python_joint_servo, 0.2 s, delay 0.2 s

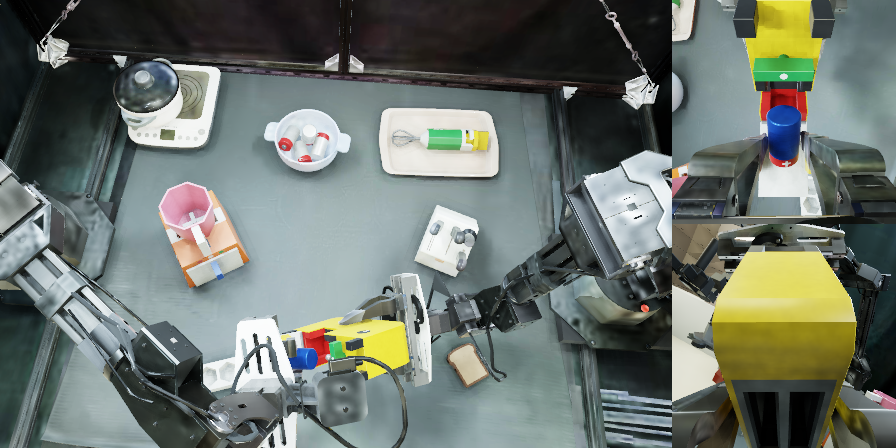R joints 19 26 53 -1 -94 154, -152 -44 167, -33 91 25, 88 21 42, 48. L joints -36 28 -28 31 93 -45, -187 26 205, 46 -26 -85, -88 -21 -42, 26. Camera -305 -25 877, 41 1 -91, 7 -100 2
right.servo_j([0.324, 0.449, 0.929, -0.013, -1.644, 2.693])
right.gripper.move(0.048)
left.servo_j([-0.635, 0.488, -0.484, 0.547, 1.631, -0.781])
left.gripper.move(0.026)

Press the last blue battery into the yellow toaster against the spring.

right.gripper.move(0.004)
left.servo_j([-0.621, 0.498, -0.492, 0.542, 1.621, -0.760])
left.gripper.move(0.000)
